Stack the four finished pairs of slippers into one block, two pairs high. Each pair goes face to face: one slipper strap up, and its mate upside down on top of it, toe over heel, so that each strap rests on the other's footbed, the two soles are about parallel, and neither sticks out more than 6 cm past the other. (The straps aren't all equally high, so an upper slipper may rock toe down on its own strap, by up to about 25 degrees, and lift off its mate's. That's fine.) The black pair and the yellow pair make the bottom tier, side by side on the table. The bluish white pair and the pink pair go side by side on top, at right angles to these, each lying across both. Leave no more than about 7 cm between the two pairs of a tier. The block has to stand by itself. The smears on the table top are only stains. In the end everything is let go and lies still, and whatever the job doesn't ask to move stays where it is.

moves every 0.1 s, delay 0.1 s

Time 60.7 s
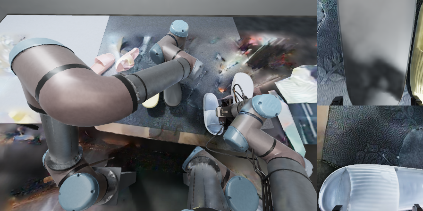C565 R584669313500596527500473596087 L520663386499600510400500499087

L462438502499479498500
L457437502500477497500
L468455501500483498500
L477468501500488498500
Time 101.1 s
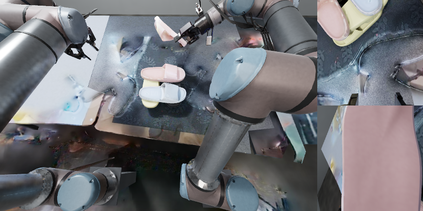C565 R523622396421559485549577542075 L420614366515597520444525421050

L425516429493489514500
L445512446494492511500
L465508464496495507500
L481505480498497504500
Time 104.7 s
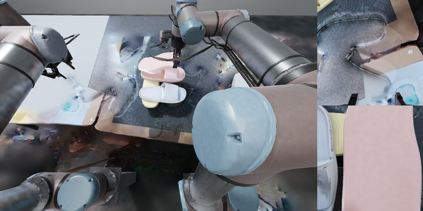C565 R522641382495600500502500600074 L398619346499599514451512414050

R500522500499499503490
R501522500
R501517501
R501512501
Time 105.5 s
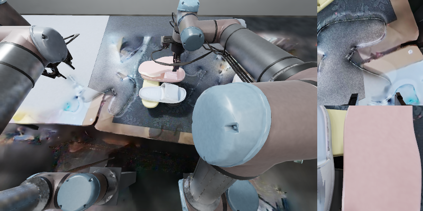C565 R522648382492600499501501600075 L398619346499599514451512414050

R504496500500501500513
R507488500
R509467501
R509446501
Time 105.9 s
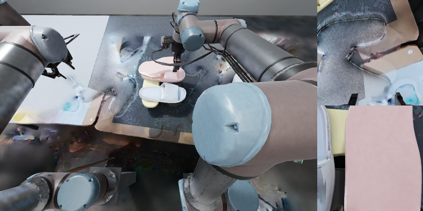C565 R522648382492600499501501600088 L398619346499599514451512414050

R507451501
R505463501
R503478500
R502488501
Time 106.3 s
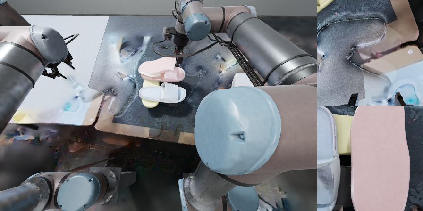C565 R524636382492600499501501600088 L398619346499599514451512414050

R502494501
R502497501
R502498501
R501498501
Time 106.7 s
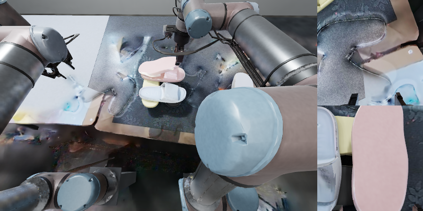C565 R524635382492600499501501600088 L398619346499599514451512414050

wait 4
R506501501500502500500
R519507503501506501500
R541516505502513502500
R566527505504522503500
R592538503505531504500
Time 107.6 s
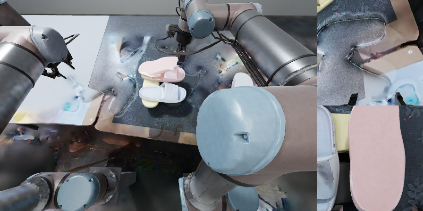C565 R528636383492600500506500600088 L398619346499599514451512414050

R616547497507540505500
R595539495506533504500
R608544485507538505500
R618548472509543505500
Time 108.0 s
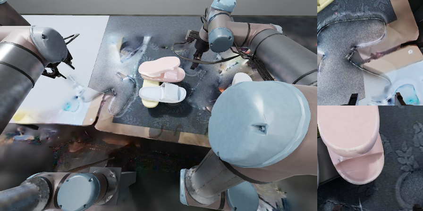C565 R555647383489599509537496593088 L398619346499599514451512414050

R595539474507535504500
R606544460509541505500
R611547445510545506500
R589538453508537505500
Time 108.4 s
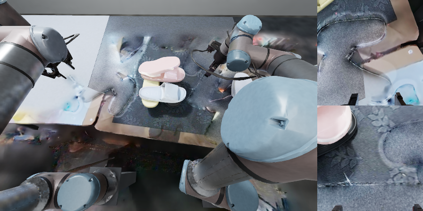C565 R577656377490598518562492578088 L398619346499599514451512414050

R593540439509542505500
R590541426510545505500
R589542413512550505500
R567533428510540504500
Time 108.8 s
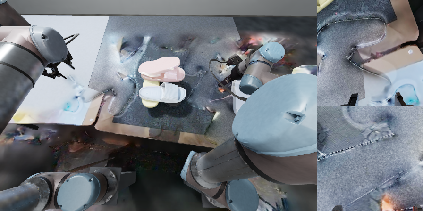C565 R604667360495595530588490546088 L398619346499599514451512414050

R558531423510540504500
R548528423510539504500
R541526421511539504500
R533523425510537503500
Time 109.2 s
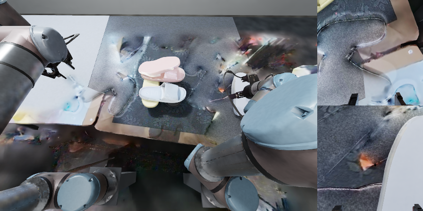C565 R617673344503593538598490517088 L398619346499599514451512414050

R523518436509531502500
R514513452507523502500
R507508469504515501500
R503505482503509501500
